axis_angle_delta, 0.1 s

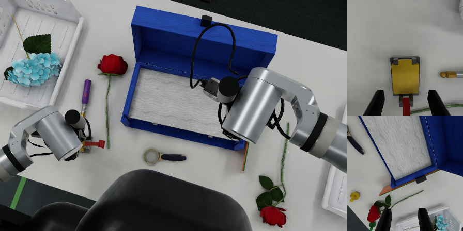R 365 -122 277, 13 -6 -99, 95 -28 14, 38. L 189 316 69, -2 13 -99, 99 14 0, 62. Camera 168 -9 1071, 19 6 -98, 30 -95 0

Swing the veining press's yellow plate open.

right position: 0.0 0.0 0.0; rotation: 0.61 0.38 0.69 0.1; gripper: 3.8
left position: 0.0 0.0 -1.2; rotation: 0.79 0.02 0.61 0.6; gripper: 6.2
